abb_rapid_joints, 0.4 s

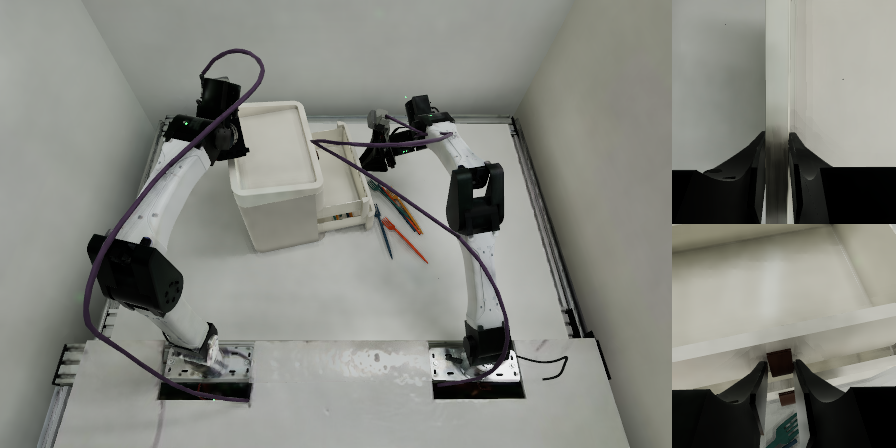R joints 12 142 125 -52 -70 -66, 491 -56 118, -6 94 -33, 100 6 -4, 19. L joints -14 94 96 -50 -20 -20, 415 254 262, 69 18 -70, 25 -97 0, 15. Camera -175 12 950, 50 0 -87, 1 -100 0
T_ROB_R: MoveAbsJ [11.6,142.4,125.5,-51.5,-69.7,-65.8], vmax, fine, tool0;
T_ROB_R: g_MoveTo 18.7;
T_ROB_L: MoveAbsJ [-14.0,93.7,96.0,-50.2,-20.4,-20.2], vmax, fine, tool0;
T_ROB_L: g_MoveTo 15.4;

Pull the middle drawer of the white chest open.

T_ROB_R: MoveAbsJ [11.6,142.0,124.8,-50.2,-69.8,-65.5], vmax, fine, tool0;
T_ROB_R: g_MoveTo 33.9;
T_ROB_L: MoveAbsJ [-13.8,94.9,96.7,-51.2,-20.0,-20.6], vmax, fine, tool0;
T_ROB_L: g_MoveTo 0.0;
